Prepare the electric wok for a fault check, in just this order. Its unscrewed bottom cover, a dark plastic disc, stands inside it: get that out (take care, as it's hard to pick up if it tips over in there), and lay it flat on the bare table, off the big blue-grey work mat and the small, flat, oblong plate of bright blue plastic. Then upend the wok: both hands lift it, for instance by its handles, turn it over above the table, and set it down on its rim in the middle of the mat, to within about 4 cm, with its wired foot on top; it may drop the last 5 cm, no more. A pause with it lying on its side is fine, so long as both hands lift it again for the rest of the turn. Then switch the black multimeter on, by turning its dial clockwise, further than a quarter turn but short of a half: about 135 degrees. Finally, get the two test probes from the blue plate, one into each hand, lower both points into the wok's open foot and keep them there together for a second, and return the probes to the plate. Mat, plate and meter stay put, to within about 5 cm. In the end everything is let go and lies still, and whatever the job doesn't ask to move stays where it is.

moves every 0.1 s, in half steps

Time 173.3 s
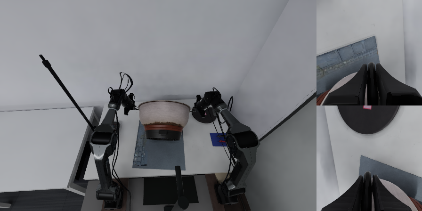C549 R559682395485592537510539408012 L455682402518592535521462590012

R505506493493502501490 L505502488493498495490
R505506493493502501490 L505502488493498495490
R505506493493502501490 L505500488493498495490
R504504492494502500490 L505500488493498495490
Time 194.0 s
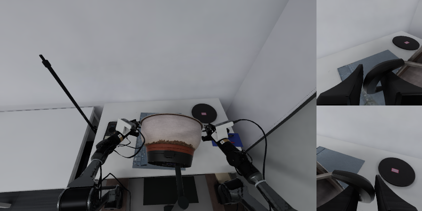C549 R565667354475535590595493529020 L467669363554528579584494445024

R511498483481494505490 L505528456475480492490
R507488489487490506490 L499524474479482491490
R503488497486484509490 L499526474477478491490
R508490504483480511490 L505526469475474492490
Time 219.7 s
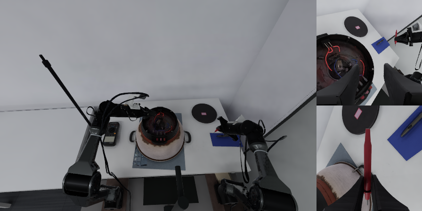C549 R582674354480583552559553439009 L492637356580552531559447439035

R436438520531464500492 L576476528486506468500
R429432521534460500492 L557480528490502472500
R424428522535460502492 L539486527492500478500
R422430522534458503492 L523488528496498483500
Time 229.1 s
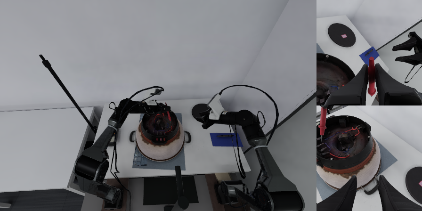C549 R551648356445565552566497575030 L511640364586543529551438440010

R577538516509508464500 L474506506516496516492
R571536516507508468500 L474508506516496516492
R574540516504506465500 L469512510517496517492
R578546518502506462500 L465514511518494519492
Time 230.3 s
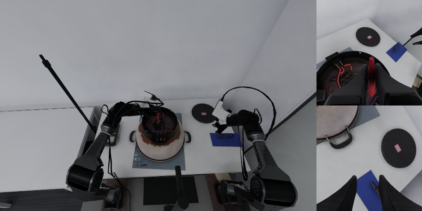C549 R578669360480587546555471578030 L498643367572553546566470431010

R571566522485490460500 L458514522522490523492
R561556519487492466500 L464512520520492520492
R564560517484488466500 L466510518518492519492
R567564517482486463500 L467510520519492516492
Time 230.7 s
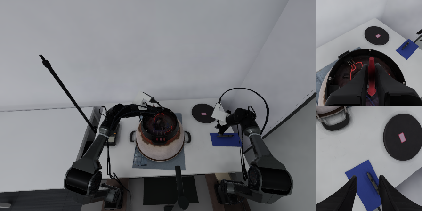C549 R585678362490593537546472584030 L493645368566554551570481431010

R558552513487488469500 L473508518514492514492
R560554515484484466500 L479506518512494511492
R564560517480480464500 L483506514509494508492
R570570517475474461500 L486506514508496506492
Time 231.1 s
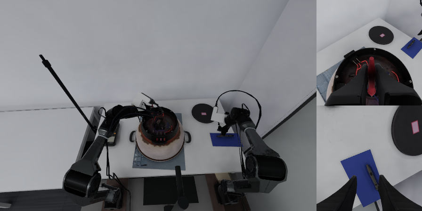C549 R592688363498597525535477591030 L491645369564555554571486431010

R571570519474472459500 L488504513505496506492
R568566519475468461500 L490502513505496506492
R564560517476468463500 L492502512504496505492
R551540514483474470500 L492502512504496505492
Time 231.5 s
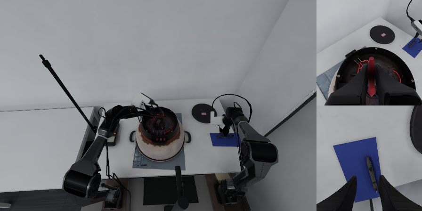C549 R599701365509599511520487597030 L490646369563555555571488431010

R546530511485476473500 L493502511504496502492
R543524511487476475500 L495500510
R541524508487476475500 L498502507
R539520506488478476500 L500504503
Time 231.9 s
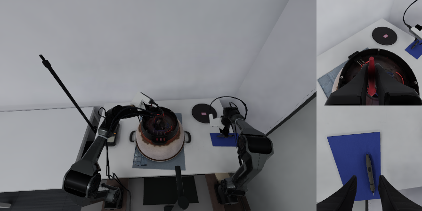C549 R602706367513599505512493599030 L490645370562554557572489432010

R535510504492482478500 L498504501
R534506506493482480500 L500504500
R532504504495482481500 L500504500
R532504504493482480500
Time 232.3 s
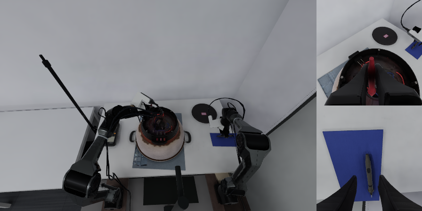C549 R604710367516599502507496600030 L490645370562554557572489432010

R532504504492484481500
R532504504492484481500
R530498501493484482500
R527492501496486483500
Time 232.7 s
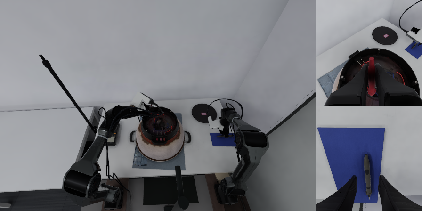C549 R605712368518598501504499600030 L490645370562554557572489432010

R527488501497488484500
R526488499497488484500
R524488501497490484500
R524488501497490484500
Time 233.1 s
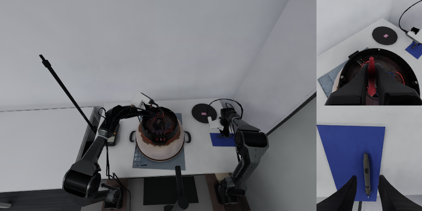C549 R605712368520598501501499600030 L490645370562554557572489432010

R523488499498492486500
R517492496498494491500
R512494495498498494500
R505496496
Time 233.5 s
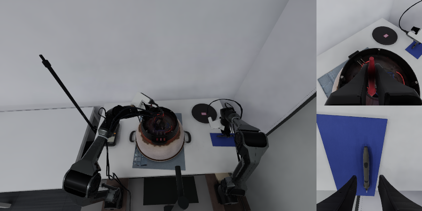C549 R607711368524597501498500600030 L490646370562554557572489432010

R503496497
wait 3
R503506500
R503514500
R507528499
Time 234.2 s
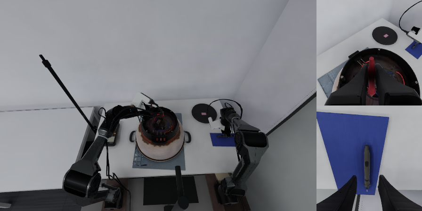C549 R608712368525597501498500600030 L490646370562554557572489432010

R510540499
R509538495
R510538494
R510534494
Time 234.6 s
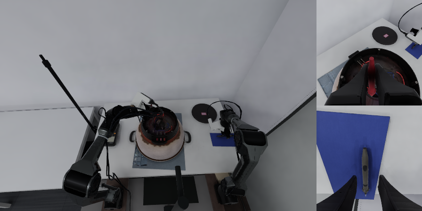C549 R609715369525597502497499600030 L490646370562554557572489432010

R509534495
R508534494
R506528492
R506526492
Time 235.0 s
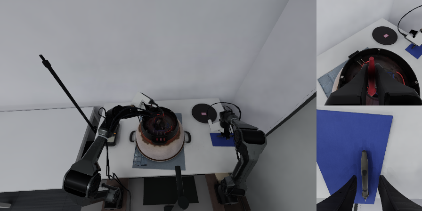C549 R609718369525597502497499600030 L490646370562554557572489432010

R508528494
R509530492497500500500
R506524492
R506518492
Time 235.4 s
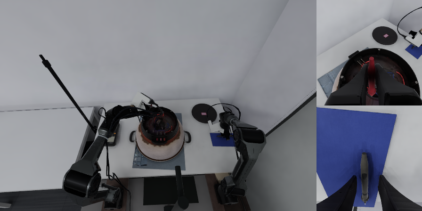C549 R610720369526597501497499600030 L490646370562554557572489432010

R505514493
R504514492
R504514492
R504514492
R503512495
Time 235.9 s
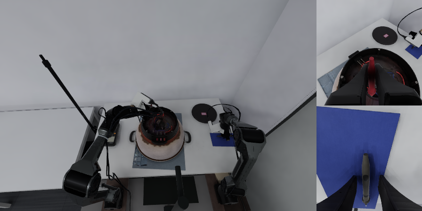C549 R610722368526597501497500600030 L490646370562554557572489432010

R502506496
hold
hold
hold
hold
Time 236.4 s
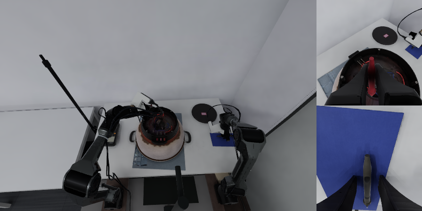C549 R610722368525597500497500600030 L490646370562554557572489432010

R500500500500500500470
R500500500501500502470
R500500500500500500484
R498500501500500500492
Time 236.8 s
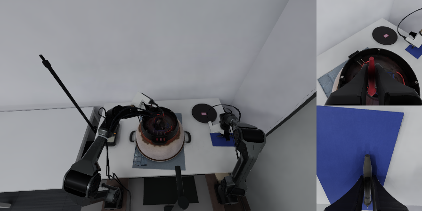C549 R611722368525597500498500600008 L490646370562554557572489432010

R498500501500500500492
R498500501500500500492
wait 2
R498492501
R500484500
R496460501505504503492
R492438499511508504492
R484416503525514508492
R477408504532520510492
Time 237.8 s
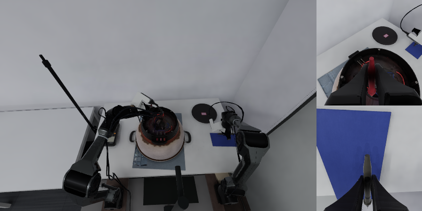C549 R609713368524597507502493600008 L490646370562554557572489432010

R472410500537524513492
R467414499539526515492
R464414501541524518492
R460414505542522519492
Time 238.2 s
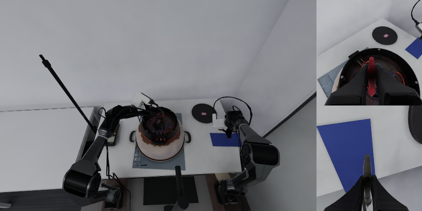C549 R605699366520596522516475595008 L490646370562554557572489432010

R468440511531514515492
R466440516531514515492
R459434516535514517492
R465444517531510515492
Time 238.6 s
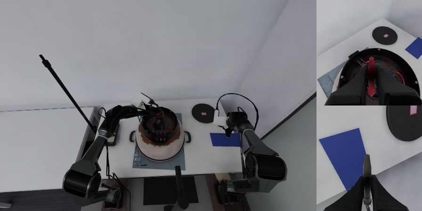C549 R601689365516593534526463589008 L490646370562554557572489432010

R460438521535510517492
R453432522538510520492
R461440522534510518492
R455434525535508520492
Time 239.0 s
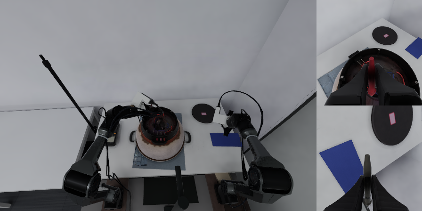C549 R596681365511588546534453581008 L490646370562554557572489432010

R448428525536508524492
R454436526535506523492
R448430528535506526492
R441424529537504529492
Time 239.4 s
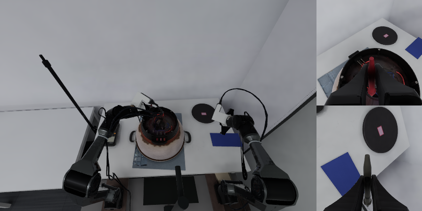C549 R590673365505582556542447574008 L490646370562554557572489432010

R446428530535504526492
R441422532536504530492
R433418533536504533492
R436418533534502531492
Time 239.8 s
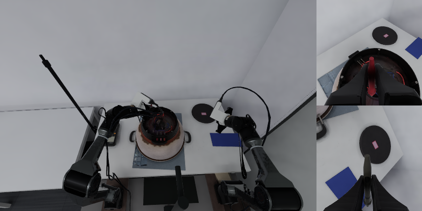C549 R581665365496576565550445568008 L490646370562554557572489432010

R432412534534502534492
R425410535534500537492
R429412534531500537492
R423414533529498538492
